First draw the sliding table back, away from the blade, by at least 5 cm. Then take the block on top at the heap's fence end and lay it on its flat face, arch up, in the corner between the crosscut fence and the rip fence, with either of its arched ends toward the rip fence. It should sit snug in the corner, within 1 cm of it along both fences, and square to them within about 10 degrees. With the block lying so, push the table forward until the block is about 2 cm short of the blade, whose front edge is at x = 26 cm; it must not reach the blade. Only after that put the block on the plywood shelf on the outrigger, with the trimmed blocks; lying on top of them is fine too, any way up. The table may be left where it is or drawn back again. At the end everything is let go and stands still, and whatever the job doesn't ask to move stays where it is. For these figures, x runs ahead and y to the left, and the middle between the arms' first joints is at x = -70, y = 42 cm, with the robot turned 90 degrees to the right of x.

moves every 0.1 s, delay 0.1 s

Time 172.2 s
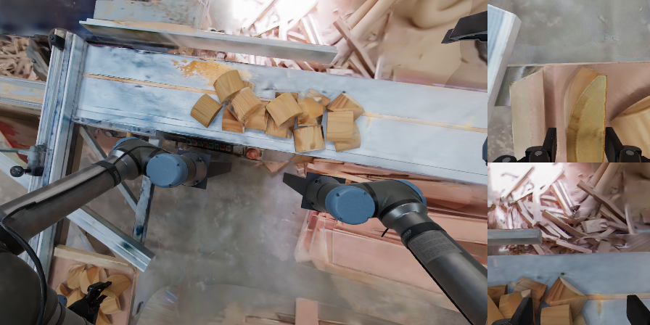C585 R599589310507589545599501483088 L326678107497600494482493402051

L500473499
L500457499
L500449499
L500445499
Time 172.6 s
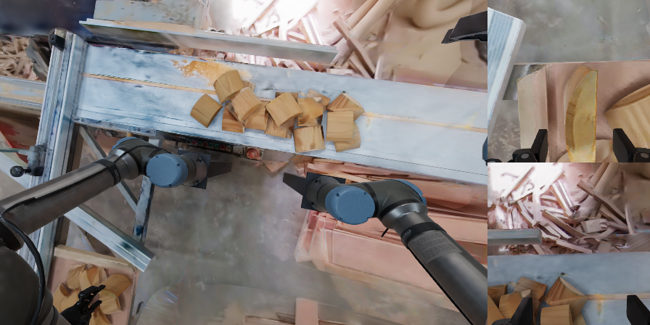C585 R599589310507589545599501483088 L326668107497600494482494402062

L500448499
L500459500
L500469500
L500484500
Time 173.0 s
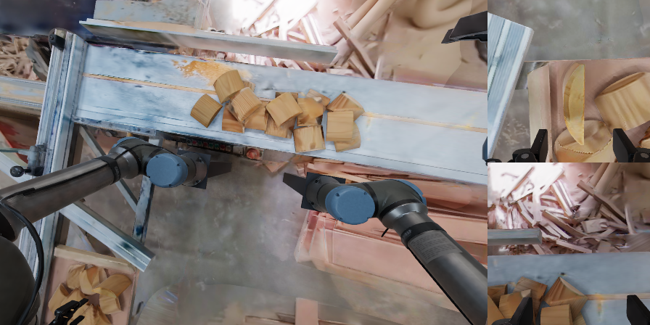C585 R599589310507589545599501483088 L326651107497600494482493402062

L500492499
hold
hold
hold
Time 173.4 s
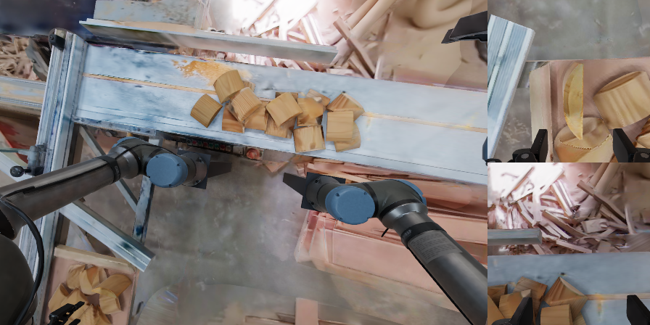C585 R599589310507589545599501483088 L326648107497600494482493402062

hold
hold
hold
hold
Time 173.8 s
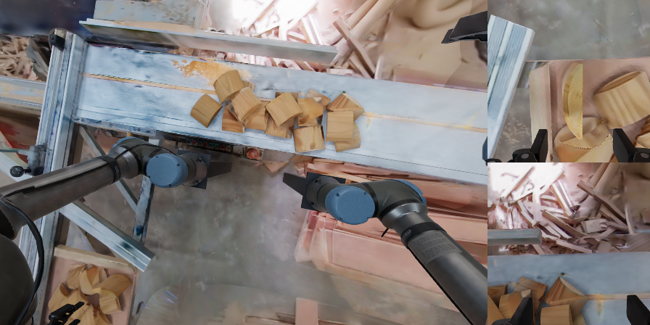C585 R599589310507589545599501483088 L326648107497600494482493402062

hold
hold
hold
hold
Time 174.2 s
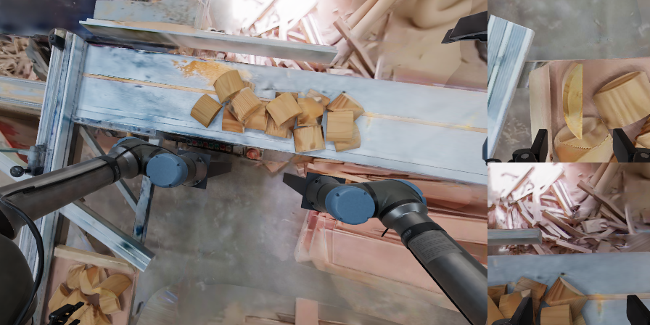C585 R599589310507589545599501483088 L326648107497600494482493402062

hold
hold
hold
hold
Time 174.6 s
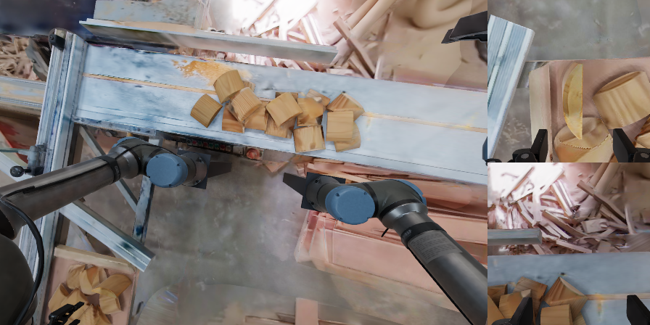C585 R599589310507589545599501483088 L326648107497600494482493402062

done
